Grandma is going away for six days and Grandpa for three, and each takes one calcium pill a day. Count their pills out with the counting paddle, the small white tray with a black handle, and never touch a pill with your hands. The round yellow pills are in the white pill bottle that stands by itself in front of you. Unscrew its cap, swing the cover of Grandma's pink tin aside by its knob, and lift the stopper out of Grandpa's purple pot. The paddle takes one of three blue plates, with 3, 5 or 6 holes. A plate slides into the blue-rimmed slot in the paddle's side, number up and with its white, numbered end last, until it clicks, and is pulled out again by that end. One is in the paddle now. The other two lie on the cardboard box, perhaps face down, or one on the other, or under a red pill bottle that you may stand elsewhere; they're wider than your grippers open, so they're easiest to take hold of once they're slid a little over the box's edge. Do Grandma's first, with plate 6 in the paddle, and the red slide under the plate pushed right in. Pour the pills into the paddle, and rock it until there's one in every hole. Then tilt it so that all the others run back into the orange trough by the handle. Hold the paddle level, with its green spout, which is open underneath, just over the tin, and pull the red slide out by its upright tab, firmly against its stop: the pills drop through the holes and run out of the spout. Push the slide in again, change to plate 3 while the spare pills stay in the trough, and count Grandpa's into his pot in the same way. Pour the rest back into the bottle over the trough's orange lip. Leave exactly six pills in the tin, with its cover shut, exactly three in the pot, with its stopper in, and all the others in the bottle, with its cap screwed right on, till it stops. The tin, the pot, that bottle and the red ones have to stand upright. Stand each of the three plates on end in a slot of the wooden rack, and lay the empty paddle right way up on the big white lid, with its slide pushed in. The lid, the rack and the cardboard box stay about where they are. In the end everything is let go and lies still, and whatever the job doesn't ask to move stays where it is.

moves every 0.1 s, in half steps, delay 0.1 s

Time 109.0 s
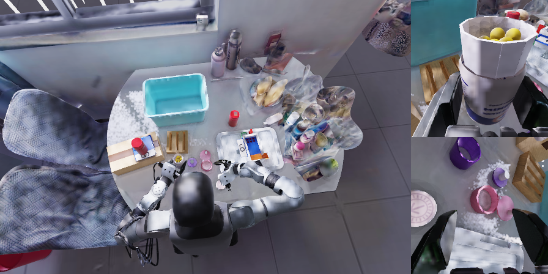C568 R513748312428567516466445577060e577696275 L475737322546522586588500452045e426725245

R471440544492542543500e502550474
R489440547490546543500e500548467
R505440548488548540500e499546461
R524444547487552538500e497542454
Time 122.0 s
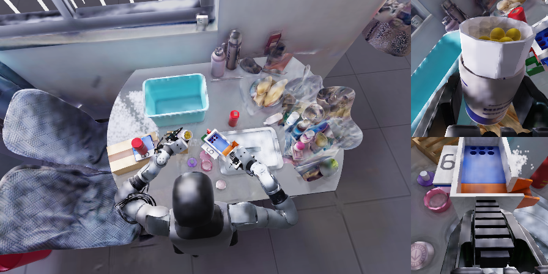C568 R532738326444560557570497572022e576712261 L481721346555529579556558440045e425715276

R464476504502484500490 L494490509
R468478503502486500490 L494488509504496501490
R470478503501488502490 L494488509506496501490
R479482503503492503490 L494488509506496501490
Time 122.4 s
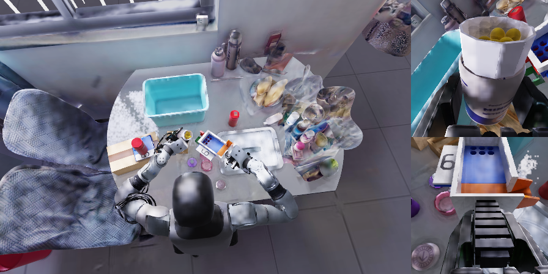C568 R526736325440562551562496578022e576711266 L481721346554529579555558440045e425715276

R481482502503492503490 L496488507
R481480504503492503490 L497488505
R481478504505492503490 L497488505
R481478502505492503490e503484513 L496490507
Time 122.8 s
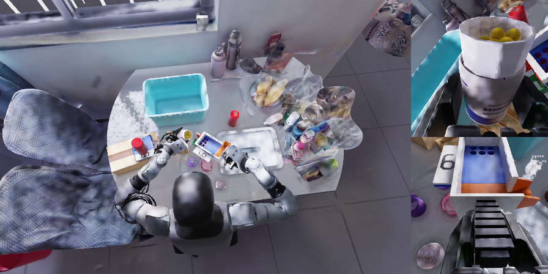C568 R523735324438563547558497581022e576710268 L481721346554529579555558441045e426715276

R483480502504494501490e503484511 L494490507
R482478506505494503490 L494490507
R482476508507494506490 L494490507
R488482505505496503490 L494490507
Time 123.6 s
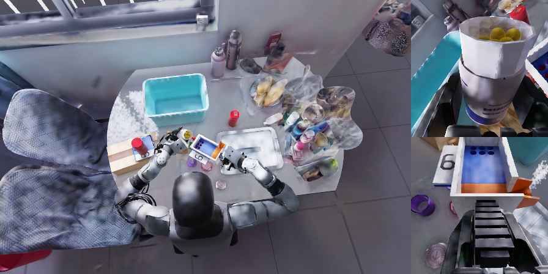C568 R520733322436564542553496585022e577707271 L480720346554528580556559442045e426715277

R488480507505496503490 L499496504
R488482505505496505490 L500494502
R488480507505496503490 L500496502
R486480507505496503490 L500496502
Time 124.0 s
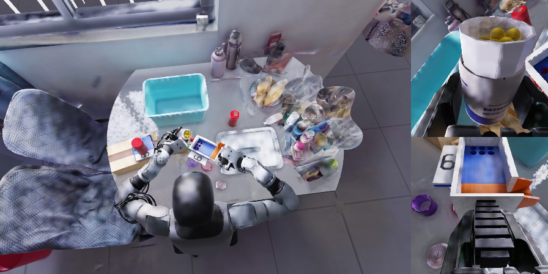C568 R518733322435564541551496586022e576707272 L480720347553528580556559442045e426715277

R486480507505496503490 L500496502
R490482506503498505490e503488505 L500496502
R494482509505498505490e503488503 L500496502
R493482511507500506490
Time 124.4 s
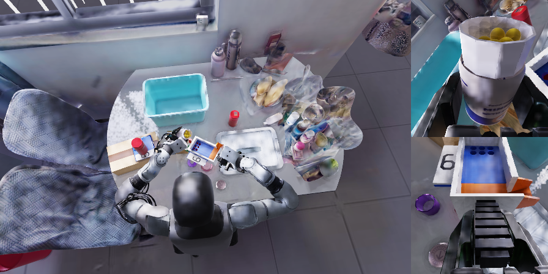C568 R517732321435565539548496588022e576706274 L480720347553528580556559442045e426715277

R492480515506500508490
R495482513507502506490
R495482513505502505490
R495482513507502506490
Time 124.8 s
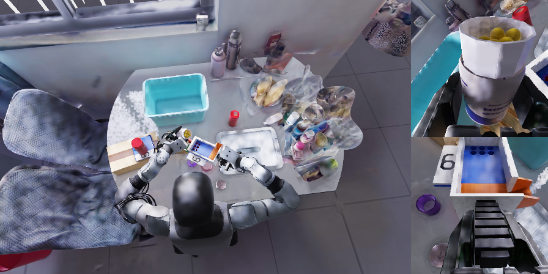C568 R517732321435565539548496588022e577705274 L480720347553528580556560442045e426714277

R495484511507500506490
R495484511507500506490
R495482513507500506490
R495480513507500506490
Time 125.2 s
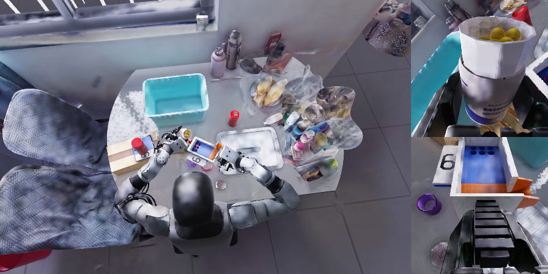C568 R517732321434565538548497588022e577705274 L480719347553528580556560442045e426714277

R495480513507502506490
R497482514507502506490
R496482516507502506490
R494480515507500506490
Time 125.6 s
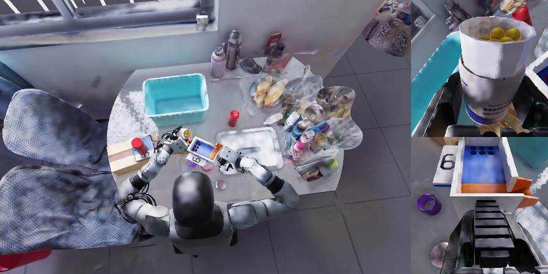C568 R517732321435565538548497588022e577705274 L480719347553527580556560442045e426714277

R495480513507500506490
R495482513507500506490
R497482514507502506490
R497482514507502506490
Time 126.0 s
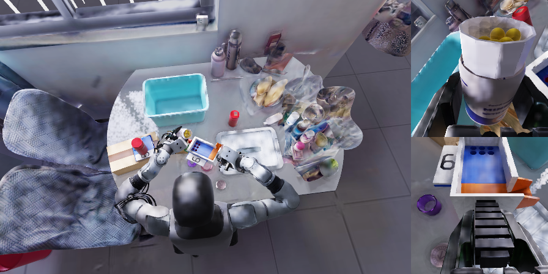C568 R517732321434565538548497588022e576705274 L480719347553527580556560442045e426714277

R497482514507502506490
R497482514507502506490
R497482514507502506490
R497482514507500506490
R497484512507500506490
R496486509505500503490
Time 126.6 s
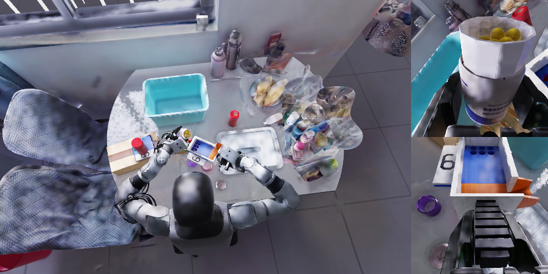C568 R517732321434564538548497588022e576705274 L480719347553527580556560442045e426714277

R498486510505502503490
R498490508
R499494504501500502490
R499492506
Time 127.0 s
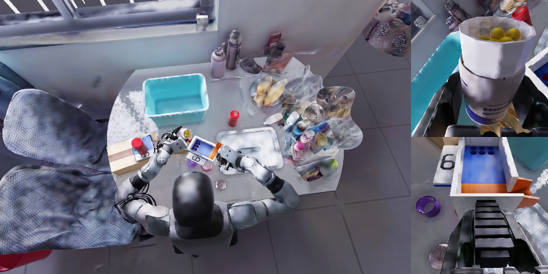C568 R517732321434564539548497588022e577705274 L480719347553527580556560442045e426714277

R497490505
R498490508
R498490508
R498490508
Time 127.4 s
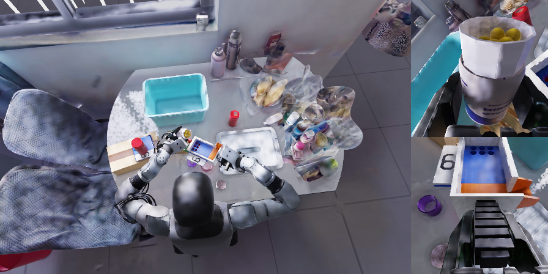C568 R517732321434565538548498588022e577705273 L480719347553527580556560442045e426714277

R498490510
R498488510
R498488510
R498488510
R498488510
R498488508
R498490508
R499492506
R499494504
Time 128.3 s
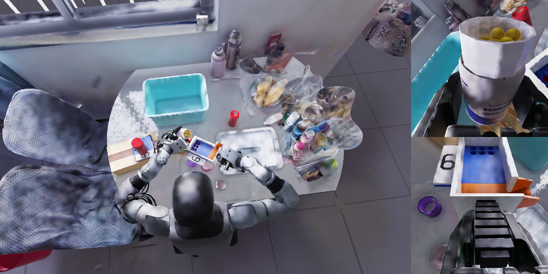C568 R517731321433564538548497588022e576705274 L480719347553527580556560442045e426714277

R499494504
R499494504
R499494504
R499494504
R499494504
R499494504
R499494504
R499496504
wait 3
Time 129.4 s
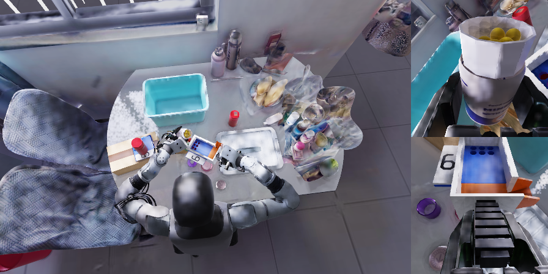C568 R516731322433563539548497588022e576705274 L480719347553527580556560442046e426714277

hold
L500506500502504507490
L500512500506506516490
L501516502509508523490
L501518502510508525490
L501520502510508525490
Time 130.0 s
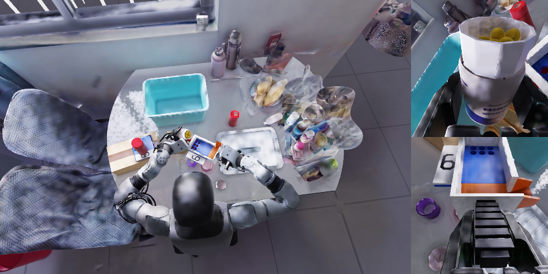C568 R517731322433563539548497588022e576705274 L480721347553529579549566443046e425714277

L500522500510508525490
L502518500508508525490
L501516502508508525490
L501512502508510525490
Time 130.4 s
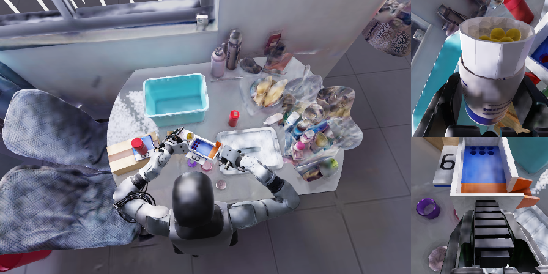C568 R517731322433563539548497588022e576705274 L481723348553531579536576446046e425712278

L500510502508510527490
L500508502508510527490
L500506500508508527490
L500508502508508527490
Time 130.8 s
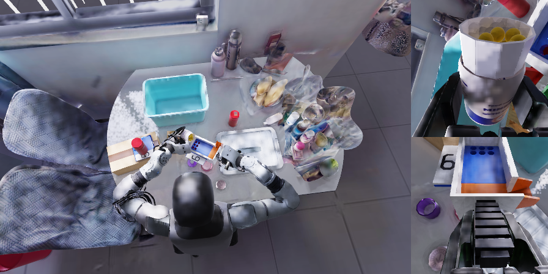C568 R517731322433563539548497588022e576705274 L481724348553535577521583448046e425710279

L500506502508508527490
L502506500506510524490
L500506502508508525490
L501506502508510525490
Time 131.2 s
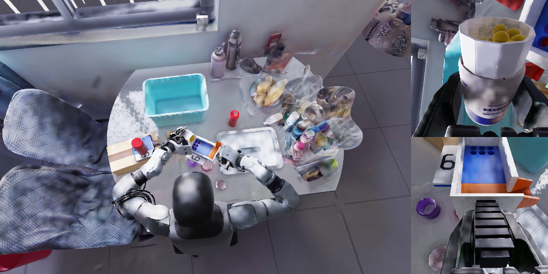C568 R517731322433563539548497588022e576705274 L482724348552539576506588452046e425708280

L501506502508510525490
L501504502508510525490
L500504500508510525490
L502504500508510525490
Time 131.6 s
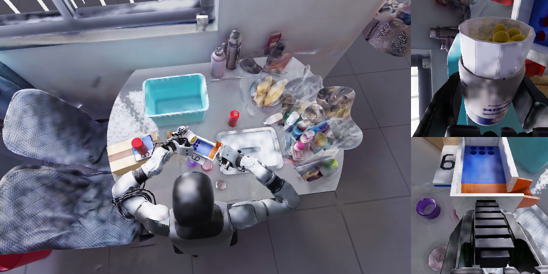C568 R517731322433563539548497588022e576705274 L483724348552542575490590457046e426706282

L501506502508510525490
L503506503508510525490
L506506501509510523490
L506504501509510523490
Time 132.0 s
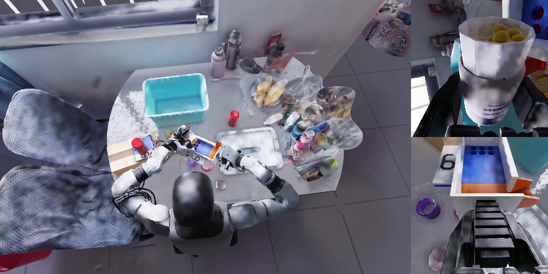C568 R517731322433563539548497588022e576705274 L483725349551545574474589463046e426705283

L506504501509512523490
L506502501508512525490
L508504500508512525490
L508502500509512523490e506502508
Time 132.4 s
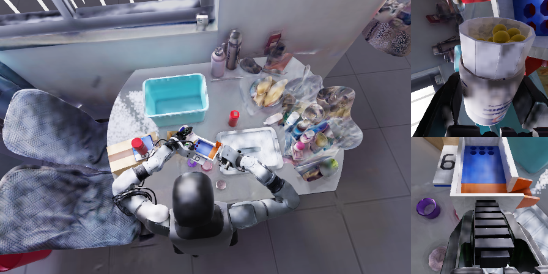C568 R517731322433563539548497588022e576705274 L485725349550547572460587471046e427703284

L506502501509512523490
L505498503509512521490
L505494503511510521490
L504500501507508514490
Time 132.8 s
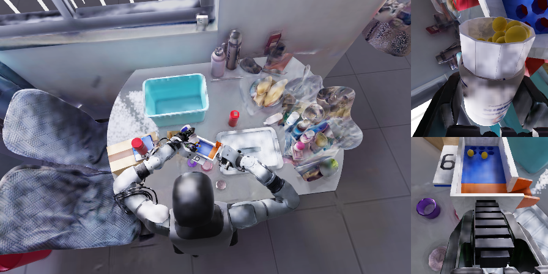C568 R517731322433563539548497588022e576705274 L486725348549550571447582480046e428703285

L500502500502502507490
hold
hold
hold
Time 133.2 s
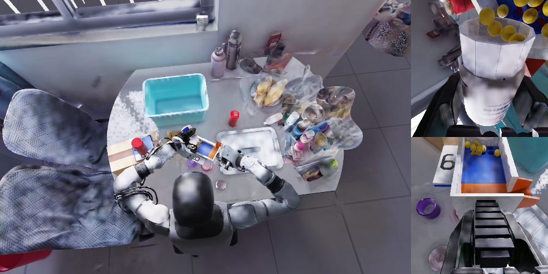C568 R517731322433563539548497588022e576705274 L487725348549551571442580482046e428702286

hold
hold
hold
hold
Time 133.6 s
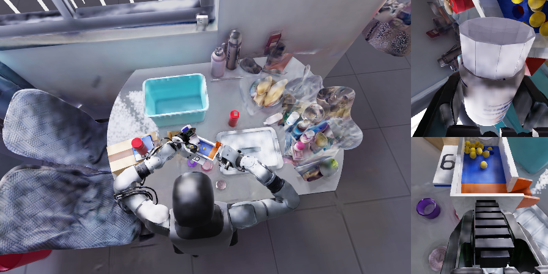C568 R517731322433563539548497588022e576705274 L487725348549551571443580482046e428702286

hold
hold
hold
hold
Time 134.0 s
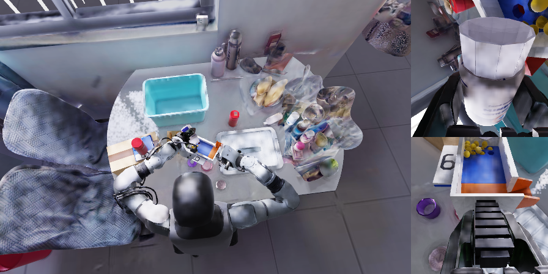C568 R517731322433563539548497588022e576705274 L487725348549551571443580482046e428702286

hold
hold
hold
L496498501495494488490
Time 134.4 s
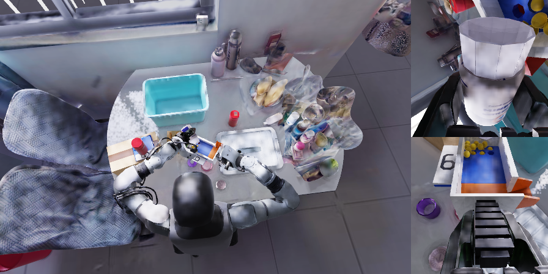C568 R517731322433563539548497588022e576705274 L487725348549551571443580482046e428702286

L490494500490486475490
L488492499484480463490
L485490501483478459490
L487488501483478459490
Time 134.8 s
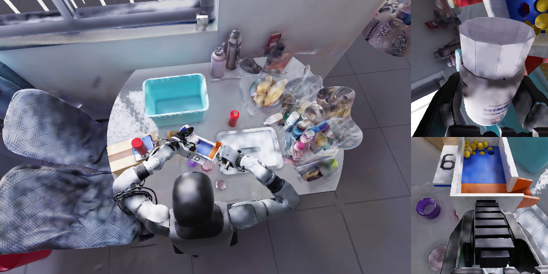C568 R517731322433563539548497588022e576705274 L485724348549549572455585473046e427704284

L485488501485478459490
L490488500486480457490
L488490499486480457490
L492490498484482457490
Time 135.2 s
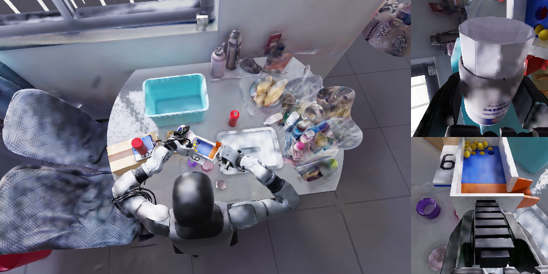C568 R517731322433563539548497588022e576705274 L483723349551544574481590460046e426706282

L495490497486482457490
L495490497486484457490
L497490495486484457490
L497490495484484457490e505534489
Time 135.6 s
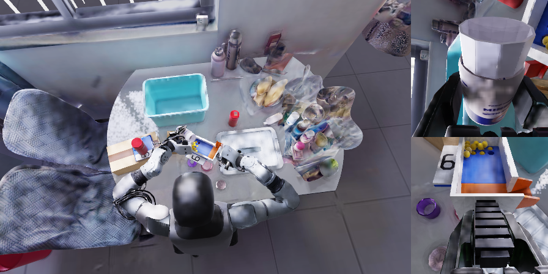C568 R517731322433563539548497588022e576705274 L481722348552538577507587452046e426710280

Re502488499 L499490496484484457490e507538487
Re503488497 L497486495486484457490
L495484497486484457490
R505500505495498503490 L499486494487488462490
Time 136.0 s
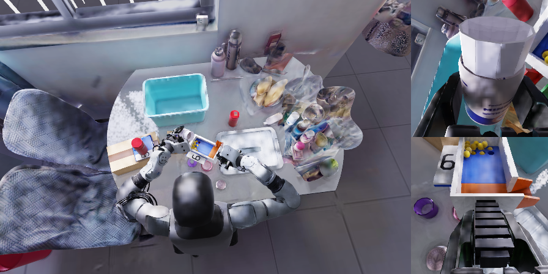C568 R517730323433563540548495588022e577704274 L480721348552533579533577446046e427715278

R515500514491496504490 L499488494486490466490
R520498521491496504490 L499490494489492470490
R522496526493496502490 L491500487486496472490
R521496524493496502490 L483506484488498474490
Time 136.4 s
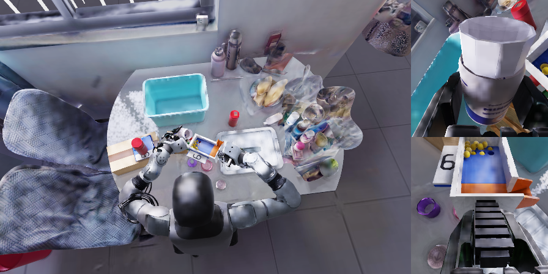C568 R519730325431563535546501589022e577703274 L479720347553529580551564443046e428718277

R520496519491494502490 L478504480487498476490
R516498518494496501490 L483500484491500479490
R515498516496496501490 L484504482492502484490
R512500511496496501490 L486510480492502484490
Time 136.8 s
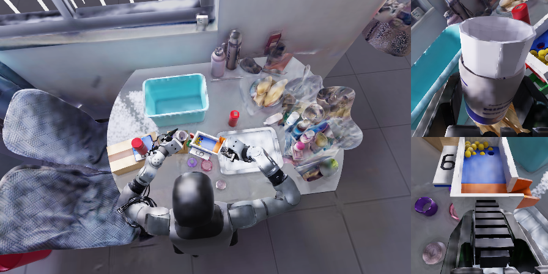C568 R521730328429563531544506590022e576701276 L475721345554529579560553440046e426720272

R511496513496498501490 L482514481491500486490
R511496513496498501490 L482514479491502486490
R511496513495496503490 L482514481493502486490
R514498512495496503490 L482514479494502484490
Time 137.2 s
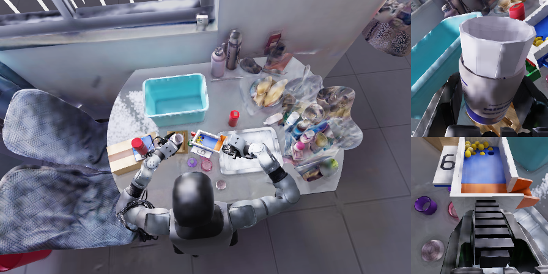C568 R523729330427563528542509590022e576701278 L472725342556529578564545437046e425722267

R508496508 L491506486497502489490
R507496506496498501490 L493508486496500491490
R504494507 L496516483494500490490
R508494510496498501490 L493526478493500488490
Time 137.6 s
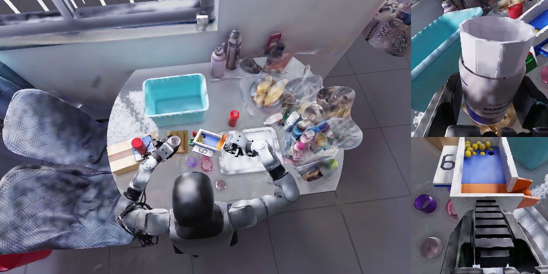C568 R525729332426563525540511591022e575701279 L469727339557528577567539436046e424722263

R510496511 L495522476493500486490
R510496511495496503490 L495520478494500484490
R508496510495496503490 L497522479493500486490
R508494510495496503490 L497522479495500486490
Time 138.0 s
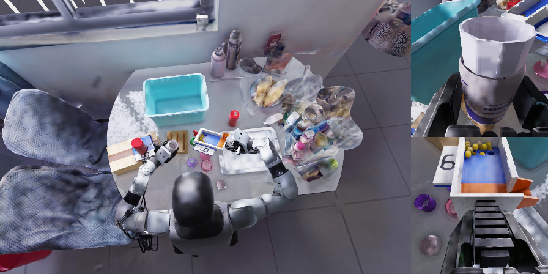C568 R526729334425563523539513591022e575701281 L467732336558528577570532436046e425724258

R507496506 L498514483497502489490
R504496501 L500516484497500489490
R500496498 L500520482497500489490
R498494500 L504528476495498488490
